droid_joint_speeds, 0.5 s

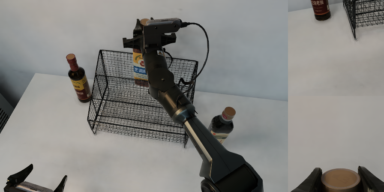R joints 39 126 -124 84 -22 -86, 564 49 393, 95 30 7, 30 -95 -1, 34. L joints -5 0 1 -5 25 10, 171 283 131, 91 -7 -40, -13 -98 -13, 100. Camera 23 -25 781, 58 8 -81, 14 -99 0

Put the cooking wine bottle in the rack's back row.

[0.00, 0.04, 0.51, -0.95, -0.25, 1.04, 1.00, 0.00, 0.00, 0.00, 0.00, 0.00, 0.00, 0.00]
